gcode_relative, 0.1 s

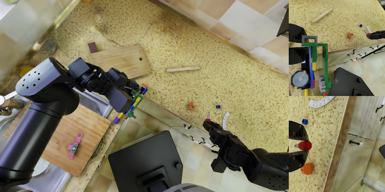R 217 -340 74, 42 -29 -86, 53 85 -2, 22. L 475 -18 213, -21 -58 -79, -46 77 -44, 6. Camera 363 79 799, 13 -20 -97, -36 -92 14

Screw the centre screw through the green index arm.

T1 G91 G1 X4.5 Y4.5 Z1.6 A-0.3 B0.2 C1.1 S0.0
T2 G91 G1 X0.0 Y0.0 Z0.0 A0.0 B0.0 C0.0 S0.0
